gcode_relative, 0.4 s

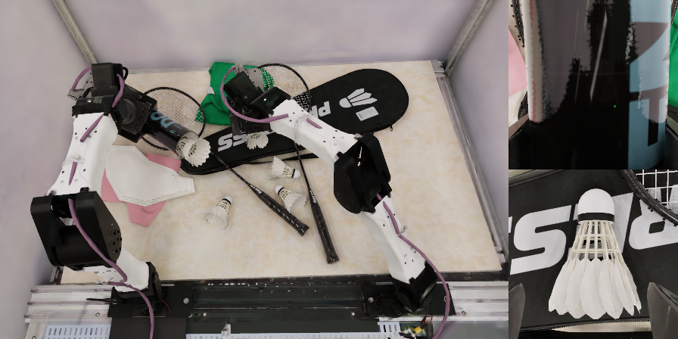R 449 57 107, 62 11 -78, 17 -99 0, 69. L 413 326 196, 60 13 -79, 73 -48 48, 63. Camera -158 20 953, 48 3 -88, 0 -100 -4

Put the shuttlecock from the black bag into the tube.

T1 G91 G1 X0.8 Y0.1 Z-0.2 A0.0 B0.0 C0.0 S68.0
T2 G91 G1 X1.0 Y0.9 Z0.2 A0.1 B0.0 C0.2 S22.5
